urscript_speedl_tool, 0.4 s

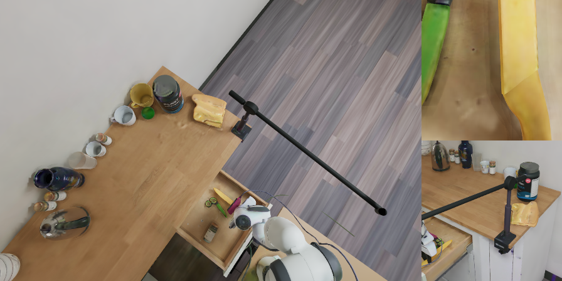R 187 1395 -126, 9 99 9, 63 -13 76, 29. Camera 1230, 0 98 21, 100 0 0

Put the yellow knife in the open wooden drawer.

speedl(in_tool([-0.003, -0.001, 0.007, -0.01, 0.01, 0.01]), a=5)
rq_move(89)
